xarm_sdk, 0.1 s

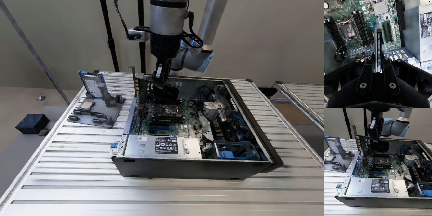R 429 -97 251, 2 0 -100, 96 -28 2, 14. Camera 756 -118 497, -70 6 -72, 1 100 7
arm.set_servo_cartesian([429.2, -97.5, 250.6, 179.1, -0.1, 74.0])
arm.set_gripper_position(133)

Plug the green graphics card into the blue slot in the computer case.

arm.set_servo_cartesian([433.7, -66.5, 250.6, 179.1, -0.1, 87.7])
arm.set_gripper_position(0)
